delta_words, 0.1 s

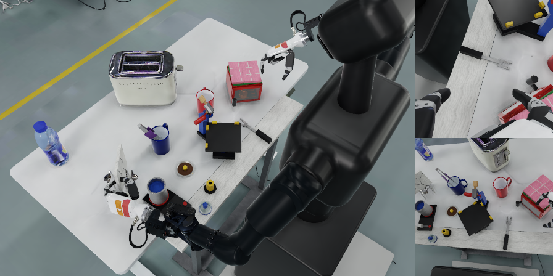R 244 935 987, -25 77 -59, -92 0 39, 73, tips -15 85 204, -18 180 213, -23 117 143, -43 121 142, -62 127 142. L -291 1016 574, -19 0 98, -98 0 -19, 9, tips 1 131 181, 6 167 181, 14 135 130, 34 139 128, 53 146 128. Camera 1135, 0 81 59, 100 0 0

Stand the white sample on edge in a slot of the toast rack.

R right 0 close 2t500500500i500500500 L down 5 away 1 tipaway 0 close 9t500500500i500500500l500500500
